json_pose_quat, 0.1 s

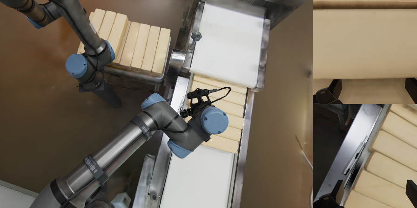R 579 17 260, 14 26 -96, 98 9 17, 87. L -26 689 -19, 31 -11 -94, -34 -94 0, 88. Camera 343 -76 969, 7 19 -98, 99 -9 6
{"right": {"position": [0.579, 0.017, 0.260], "rotation": [0.034, -0.658, -0.738, -0.144], "gripper": 0.087}, "left": {"position": [-0.026, 0.689, -0.019], "rotation": [0.030, 0.971, -0.170, 0.167], "gripper": 0.088}}

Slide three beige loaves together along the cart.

{"right": {"position": [0.571, 0.081, 0.273], "rotation": [0.003, -0.555, -0.816, -0.160]}, "left": {"position": [0.014, 0.675, -0.019], "rotation": [0.029, 0.970, -0.170, 0.168]}}
